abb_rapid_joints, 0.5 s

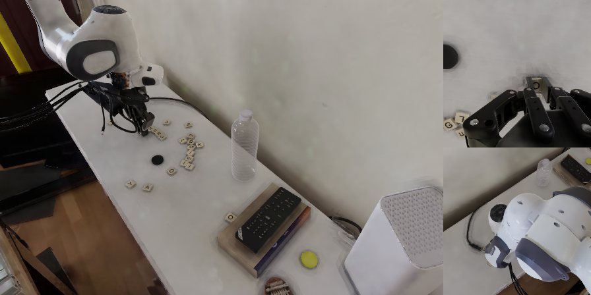R joints 6 42 -1 -132 8 174 -1, 475 36 16, 0 0 -100, 0 100 0, 18. Camera 177 -588 575, 51 50 -70, 69 -73 -3
MoveAbsJ [6.4,41.8,-1.1,-132.2,7.6,174.1,-1.2], vmax, fine, tool0;
g_MoveTo 17.5;

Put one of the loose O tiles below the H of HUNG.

MoveAbsJ [5.9,42.5,-0.9,-131.2,7.2,173.9,-1.3], vmax, fine, tool0;
g_MoveTo 0.0;
